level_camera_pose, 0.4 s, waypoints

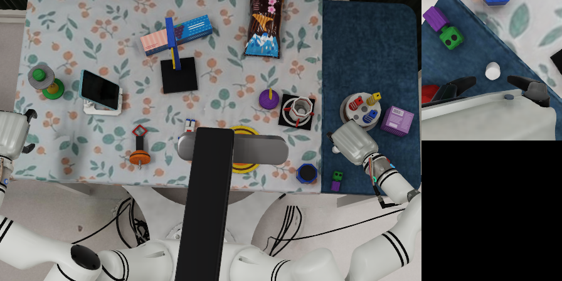R 359 1406 260, 0 100 1, -64 0 77, 41, tips -3 71 130, -2 133 137, -12 91 82, -30 90 78, -49 95 76. L -448 1265 277, 30 93 22, 11 -26 96, 63, tips 16 56 135, 17 137 142, 22 87 83, 39 88 76, 57 95 71. Camera 1449, 0 98 20, 100 0 0
R590852315500600501436500577041t500500500i500500500m500500500r500500500l500500500 L388816319530593522511474596063t500500500i500500500m500500500r500500500l500500500

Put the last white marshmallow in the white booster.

R590859315500600501436500577038 L388816319530593522511474596068i500499500
